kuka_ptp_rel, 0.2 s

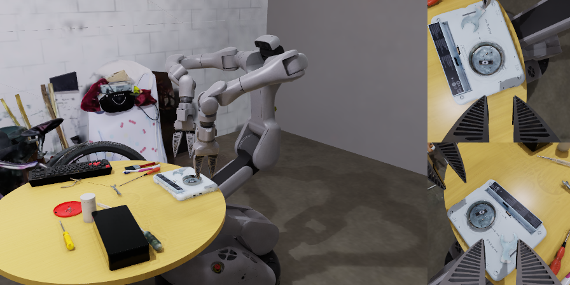R joints -3 -46 -86 -120 125 -58 -46, 196 12 121, 25 32 -91, 78 -63 0, 60. L joints -35 58 136 -112 -29 21 -58, 197 218 100, -4 -16 -99, -96 29 0, 48. Base. Camera 958 1580 816, -48 -81 -34, -86 51 0

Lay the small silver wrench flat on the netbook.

END
